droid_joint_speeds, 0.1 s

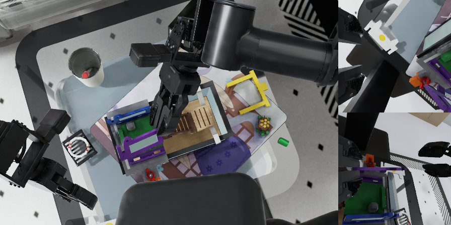R joints -55 -37 68 -102 -30 54 74, 298 -19 225, -53 54 -65, 83 17 -53, 6. L joints -77 55 -97 -100 115 82 4, 201 200 195, -52 -29 -80, -48 -68 55, 38. Camera 130 16 1174, 20 -7 -98, -33 -94 0

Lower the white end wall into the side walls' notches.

[-0.13, 0.30, 0.08, 0.27, -0.11, 0.75, -0.01, 1.00, -0.01, -0.16, -0.54, 0.33, 0.86, -0.42, 0.99, 0.53]
